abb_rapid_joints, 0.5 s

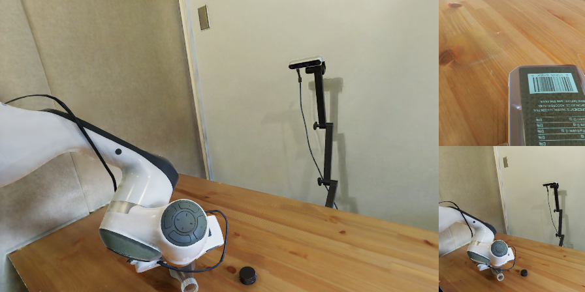R joints 26 -4 -44 -142 62 134 -77, 511 -34 33, 39 59 -71, 83 -55 0, 66. Camera 166 -479 472, 76 59 -27, 58 -81 -12
MoveAbsJ [26.3,-4.2,-43.9,-141.7,62.3,134.1,-77.1], vmax, fine, tool0;
g_MoveTo 65.6;

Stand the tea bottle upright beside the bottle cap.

MoveAbsJ [26.2,-4.5,-43.8,-141.7,61.7,133.8,-76.5], vmax, fine, tool0;
g_MoveTo 57.9;
